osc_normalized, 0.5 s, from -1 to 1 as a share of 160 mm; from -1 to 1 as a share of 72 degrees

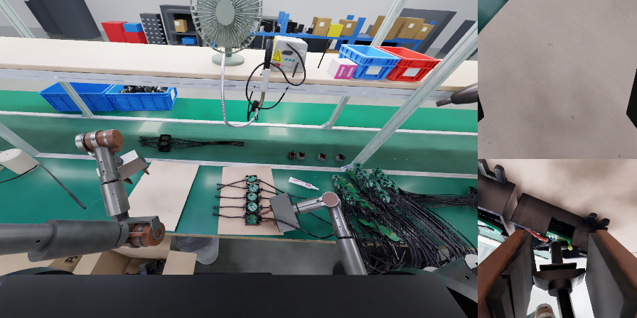R 418 -135 38, -2 81 -59, -92 -24 -30, 24. L 571 447 125, 26 0 -97, 59 -79 16, 72. Base. Head 0 49. Camera 150 0 720, 67 -3 -74, 0 -100 4

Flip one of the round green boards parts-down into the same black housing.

[0.018, 0.005, 0.017, -0.094, -0.532, 0.450, 0.50, 0.000, 0.000, 0.000, 0.000, 0.000, 0.000, -1.00, 0.000, 0.000, 0.000, 0.000, 0.000]
